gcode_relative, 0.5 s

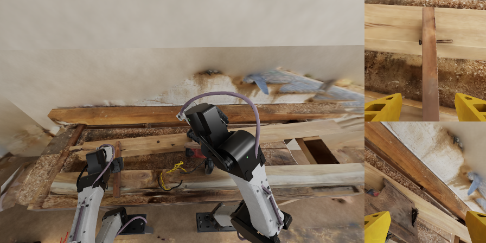R 261 -142 475, 86 -6 -51, 34 -68 65, 74. L 260 298 153, 64 15 -75, 20 -98 -2, 53. Camera -61 -54 871, 63 -1 -78, -3 -100 0

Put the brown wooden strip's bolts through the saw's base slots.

T1 G91 G1 X-0.2 Y-0.5 Z0.3 A0.0 B0.0 C0.0 S73.8
T2 G91 G1 X8.6 Y1.1 Z-13.0 A-0.7 B-0.4 C0.2 S51.6
